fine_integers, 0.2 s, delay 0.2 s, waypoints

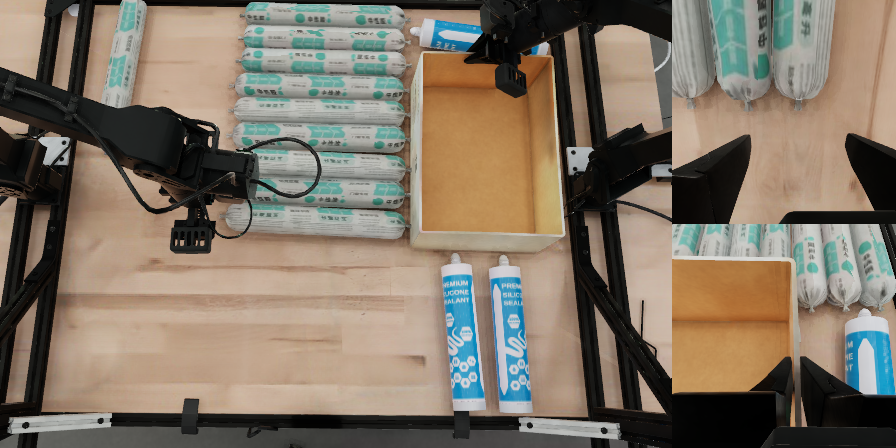R 201 -244 102, 2 63 -78, 100 -3 1, 3. L -45 172 70, 0 -4 -100, -100 1 0, 63. Camera -295 -23 915, 25 -1 -97, 1 -100 1
20134,-24362,10179,-18581,-18121,-6627,326,-4535,17228,6969,21913,-22117,412,6252

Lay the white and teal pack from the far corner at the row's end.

20175,-24340,10182,-18590,-18227,-6731,0,-1304,17416,7176,23302,-20580,771,6268
